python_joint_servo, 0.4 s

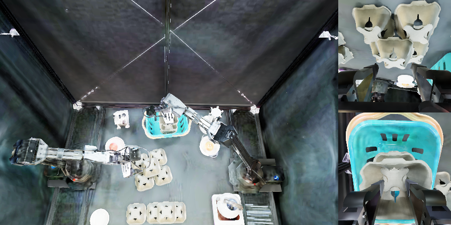R joints -33 42 -53 1 101 -40, 278 -13 163, -1 -2 -100, -99 -14 1, 38. L joints 3 -22 51 0 20 -11, 20 131 129, 4 -64 -76, 98 19 -10, 60. Camera -223 -3 1254, 44 -1 -90, 2 -100 2
right.servo_j([-0.568, 0.732, -0.921, 0.009, 1.769, -0.692])
right.gripper.move(0.038)
left.servo_j([0.060, -0.381, 0.897, 0.008, 0.354, -0.188])
left.gripper.move(0.060)

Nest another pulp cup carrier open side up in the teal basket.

right.servo_j([-0.566, 0.721, -0.846, 0.009, 1.706, -0.691])
right.gripper.move(0.061)
left.servo_j([0.066, -0.332, 0.816, -0.015, 0.465, -0.171])
left.gripper.move(0.061)
